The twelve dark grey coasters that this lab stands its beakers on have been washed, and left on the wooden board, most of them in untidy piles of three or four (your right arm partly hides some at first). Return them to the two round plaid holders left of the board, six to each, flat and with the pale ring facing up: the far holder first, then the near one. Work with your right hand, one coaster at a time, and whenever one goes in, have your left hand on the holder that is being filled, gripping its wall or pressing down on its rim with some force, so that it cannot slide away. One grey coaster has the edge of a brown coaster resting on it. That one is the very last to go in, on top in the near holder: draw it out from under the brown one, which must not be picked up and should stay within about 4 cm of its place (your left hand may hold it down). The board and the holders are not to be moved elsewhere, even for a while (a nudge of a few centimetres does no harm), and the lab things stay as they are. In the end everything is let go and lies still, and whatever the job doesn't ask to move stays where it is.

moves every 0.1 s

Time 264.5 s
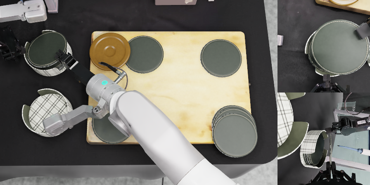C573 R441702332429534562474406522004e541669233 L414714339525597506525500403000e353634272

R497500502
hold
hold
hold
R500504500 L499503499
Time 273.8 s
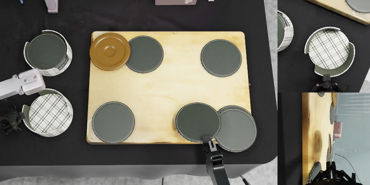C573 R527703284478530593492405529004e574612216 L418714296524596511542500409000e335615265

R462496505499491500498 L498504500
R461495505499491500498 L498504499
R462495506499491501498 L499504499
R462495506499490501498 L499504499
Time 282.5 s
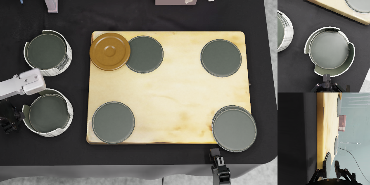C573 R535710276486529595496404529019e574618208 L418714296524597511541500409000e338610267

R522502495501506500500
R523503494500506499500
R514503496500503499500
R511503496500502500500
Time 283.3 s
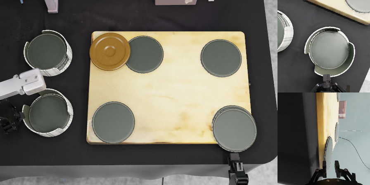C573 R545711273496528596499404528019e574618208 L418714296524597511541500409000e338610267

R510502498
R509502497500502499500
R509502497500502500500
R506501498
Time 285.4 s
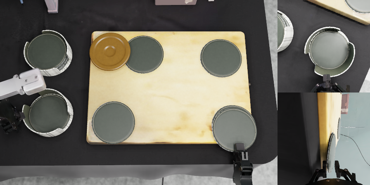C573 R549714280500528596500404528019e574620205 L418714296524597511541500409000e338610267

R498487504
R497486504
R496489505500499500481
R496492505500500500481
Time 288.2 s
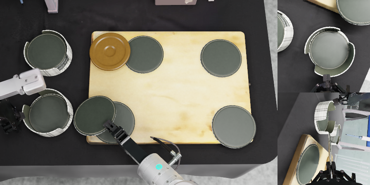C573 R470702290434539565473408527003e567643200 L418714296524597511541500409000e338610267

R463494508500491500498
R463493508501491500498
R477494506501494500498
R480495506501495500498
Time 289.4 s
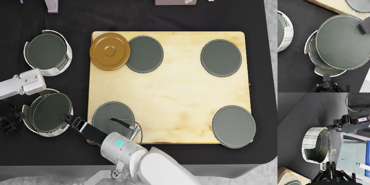C573 R448701294423541548466409522003e557661209 L418714296524597511541500409000e338610267

R491498503501498500498
R491499501
R492499502500498500498
R495499502
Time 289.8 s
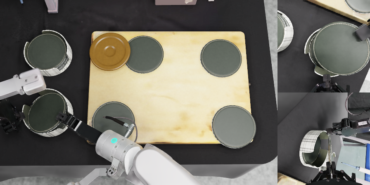C573 R445701294421541546465409521003e555663211 L418714296524597511541500409000e338610267

R498498502
hold
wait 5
R499501502 L499503499
R499504503 L499505498
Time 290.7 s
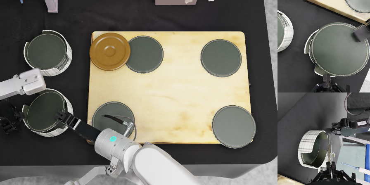C573 R444701295421540546465409520003e554663211 L418714296524596511541500409000e338610267

R497514504 L499505498
R496521504 L499505498
R495518503 L499505498
R496512503 L499505498
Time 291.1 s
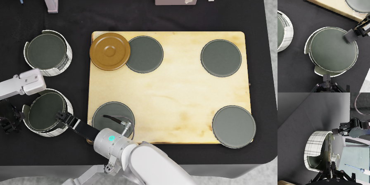C573 R443707296421541546465409520004e552666212 L418714296524596511541500409000e338610267

R496507502 L499505498
R497507502 L499504498
R498506501500500500518 L499504498
R499505501500500500518 L499505499
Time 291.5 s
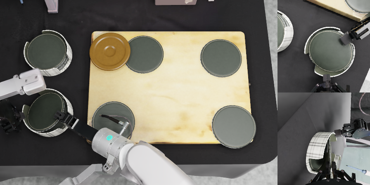C573 R442709297421541546465409520011e550667213 L418714296524596511541500409000e338610267

R502504499500500500514 L499505499
R504503498 L499505498
R510502495 L499505498
R515500493 L499505498
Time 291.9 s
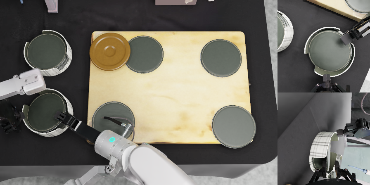C573 R444710295421540546465409521019e552665211 L418714296524596511541500409000e338610267

R517489491 L499505498
R518480490 L499505498
R526486492501504500500 L499505498
R533497494501508500500 L499505498
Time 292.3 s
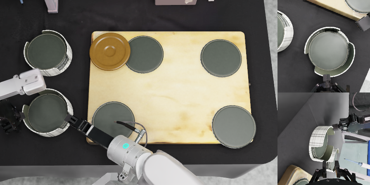C573 R452705292423540550467408521019e559658208 L418714296524596511541500409000e338610267

R536504492500510500500 L499505499
R536504492500510500500 L499505498
R536504491499510500500 L499505498
R535504492499510500500 L499505498
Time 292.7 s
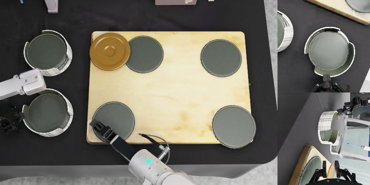C573 R467706290431539561471408526019e566647202 L418714296524596511541500409000e338610267

R535504492500510500500 L499505498
R535504492500509500500 L499505498
R535504491500509499500 L499502499
R535504492500510499500 L500500500
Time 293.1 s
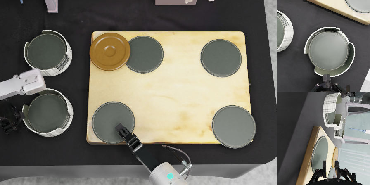C573 R481707288441538571476407529019e570636200 L418714296524596511541500409000e338610267

R534504491500510500500
R534504491500509500500
R535504492500509500500
R536505492500509499500
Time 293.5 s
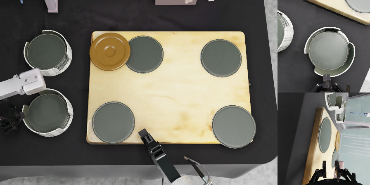C573 R495708285451536579481407531019e573626202 L418714296524596511541500409000e338610267

R536506492500509499500
R536506492500510499500
R536506493500510499500
R536505493500509499500
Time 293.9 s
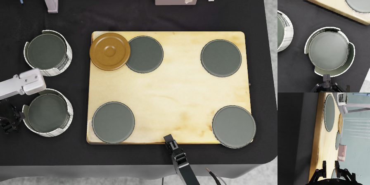C573 R509709283463535586487406533019e574620206 L418714296524596511541500409000e338610267

R536505493500509499500
R535506492499509499500
R535506491499509499500
R535505492500509499500
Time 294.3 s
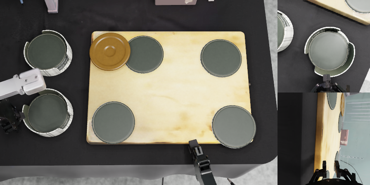C573 R524710280476535590492406534019e574616211 L418714296524596511541500409000e338610267

R536505492500510499500
R536504493500510499500
R532504493500508500500
R527503494500507500500
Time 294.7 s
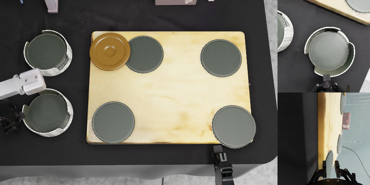C573 R537711277489535593496406534019e574615212 L418714296524596511541500409000e338610267

R522503495500506499500
R512502498
R511501498500502500500
R512501498500503500500
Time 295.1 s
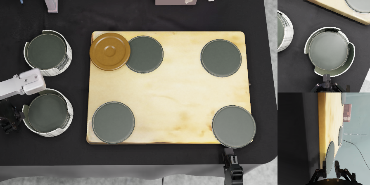C573 R543712276494534594498406534019e574615213 L418714296524596511541500409000e338610267

R511502497500503499500
R509501498
R509501498500502500500
R509501498
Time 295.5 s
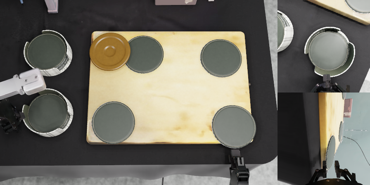C573 R546712275497534594499406534019e574614213 L418714296524596511541500409000e338610267

R508501498500502500500
R508501499
R505500499
R503500499
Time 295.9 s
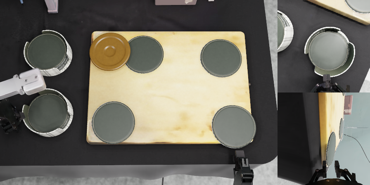C573 R548712275499534594500406534019e574615213 L418714296524596511541500409000e338610267

hold
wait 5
R500505506
R500511511
R500507517
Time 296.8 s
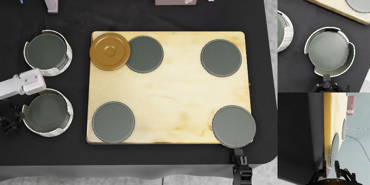C573 R549715277498536593499407536019e574616210 L418714296524596511541500409000e338610267

R501502519
R500499517
R500498512
R499493507
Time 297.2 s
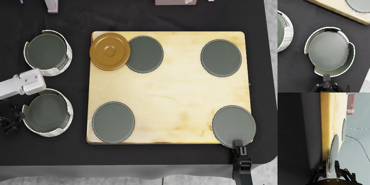C573 R549716282499535594500406535019e574617209 L418714296524596511541500409000e338610267

R499489505
R497485504
R497483503
R496486503500500500481
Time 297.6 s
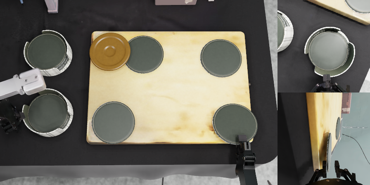C573 R550710284500534594500406534015e574612216 L418714296524596511541500409000e338610267

R495491504500500500481
R497489504500500500489
R497485505
R481487504500495500500
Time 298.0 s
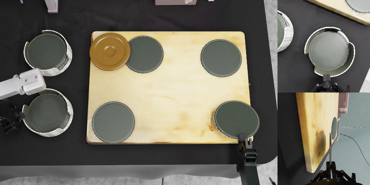C573 R548705285499534594499406534003e573607221 L418714296524596511541500409000e338610267

R467491503500491501500e500496497
R461495503500490501498e502501491
R463495504500492501498
R462495504500491501498
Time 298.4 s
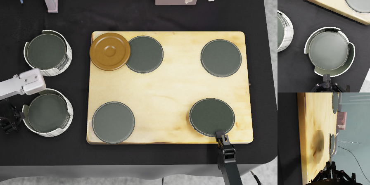C573 R534704286486535593494406535004e573607220 L418714296524596511541500409000e338610267

R461496503500490501498
R461497503500491501498
R461497504500491501498e503512486
R462496504500491501498
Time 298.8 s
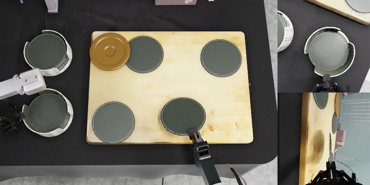C573 R519704287473536589489407535004e573611217 L418714296524596511541500409000e338610267

R463495505501492501498
R462494505501491501498
R462495505501491501498
R462495505501491501498
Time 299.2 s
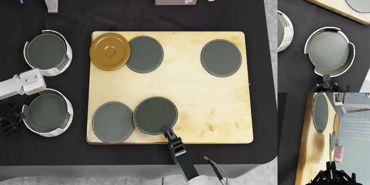C573 R504704288461537584483407533004e574618210 L418714296524596511541500409000e338610267

R463493506501492502498
R462492506501492502498
R462492506501491501498
R461493506501491501498
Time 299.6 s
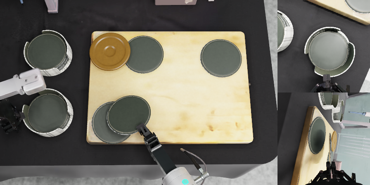C573 R489703290450538578479407531004e572628202 L418714296524596511541500409000e338610267

R461493506501491501498
R461492506501491502498
R462492506501491501498
R462494506501491501498
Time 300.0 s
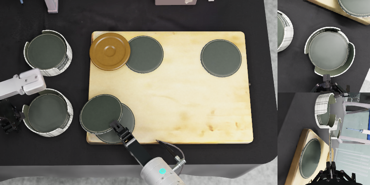C573 R474702291439538570475407528003e568640200 L418714296524596511541500409000e338610267

R462494506501491501498
R463495506501491501498
R463494506501491501498
R478495505501495500498
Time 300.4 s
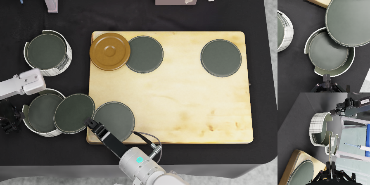C573 R460701292431538562472407525003e563651202 L418714296524596511541500409000e338610267

R480495505501496500498
R477498503500494500498
R476497503500494501498
R487497504501497501498
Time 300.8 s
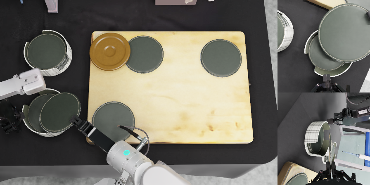C573 R452701293427538557470407523003e559657206 L418714296524596511541500409000e338610267

R489498503501498500498
R488500502501497500498
R487499502500497501498
R490499503500498500498
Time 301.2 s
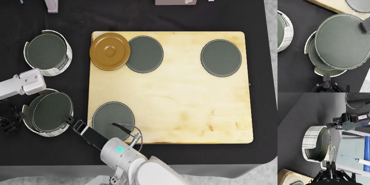C573 R448701293425538554469407522003e557660207 L418714296524596511541500409000e338610267

R491499502500498500498
R492499502
R492499502501498500498
R491499502
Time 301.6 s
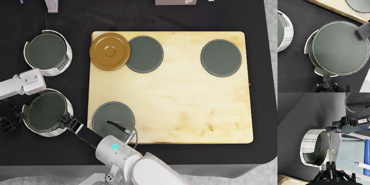C573 R445701294423538552469407521003e556662209 L418714296524596511541500409000e338610267

R495499502
R498499501
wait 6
R500501501 L499503499
R501504502 L499505498
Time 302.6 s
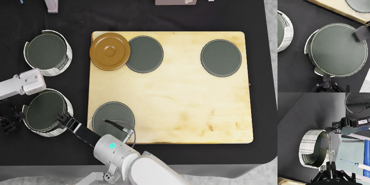C573 R445702294423537552469407520003e554663210 L418714296524596511541500409000e338610267

R497514504 L499505498
R492523505 L499505498
R492519503 L499505498
R495510502 L499505498
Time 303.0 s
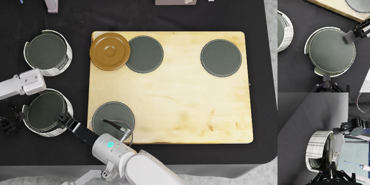C573 R443708296423537552469407520003e552666210 L418714296524596511541500409000e338610267

R498504501500499500518 L499505498
R499504500500499500518 L499505498
R501503499500500500514 L499505498
R503503498 L499505498
